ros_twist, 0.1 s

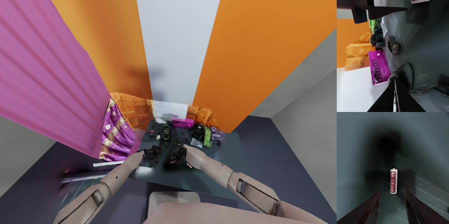R 400 -4 40, -11 30 -95, 95 32 -1, 41. L 492 128 89, 41 -83 -39, -18 34 -92, 2. Base. Camera 159 61 994, 66 0 -75, 0 -100 0

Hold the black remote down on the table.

right_twist: {linear: {x: -0.033, y: 0.031, z: -0.029}, angular: {x: 0.04, y: 0.00, z: -0.03}}
right_gripper: {position: 0.042}
left_twist: {linear: {x: 0.000, y: 0.000, z: 0.000}, angular: {x: 0.00, y: 0.00, z: 0.00}}
left_gripper: {position: 0.003}
cmd_vel: {linear: {x: 0.000, y: 0.000}, angular: {z: 0.00}}
